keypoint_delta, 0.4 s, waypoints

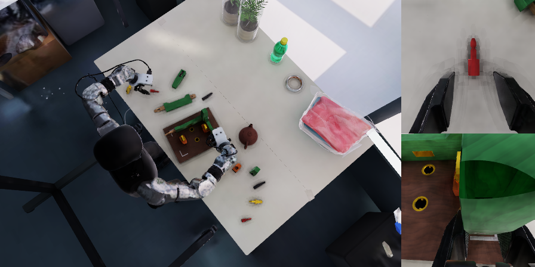R 54 1227 324, -37 60 71, 89 1 45, 26. L -257 1232 554, 51 86 -8, -16 0 -99, 43. Camera 1257, -1 97 26, 100 1 0

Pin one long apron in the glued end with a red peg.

R500500500523500512477500488 L505511498500500497501500506
